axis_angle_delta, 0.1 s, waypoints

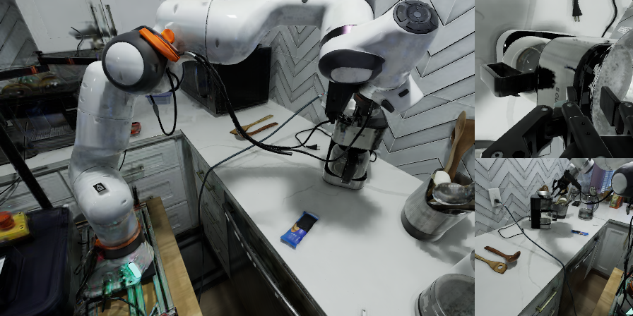R 703 -165 274, 43 42 -80, 57 56 60, 30. Camera 121 -558 579, 36 73 -58, 89 -45 -2

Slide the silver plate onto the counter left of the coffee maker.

position: -0.1 0.1 0.1; rotation: 0.30 0.93 -0.22 0.7; gripper: 3.0
